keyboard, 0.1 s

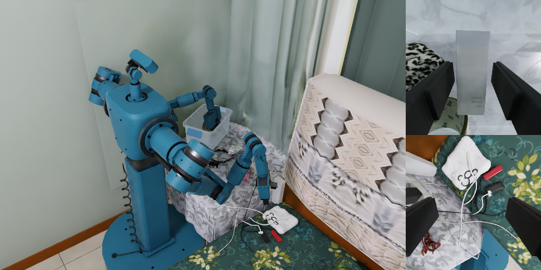R 287 1145 1185, 21 97 14, -10 16 -98, 72. L 82 1271 1883, 19 98 -10, -49 1 -87, 40. Camera 1314, 0 56 83, 100 0 0

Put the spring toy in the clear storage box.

L> a2 r13 w2 x1
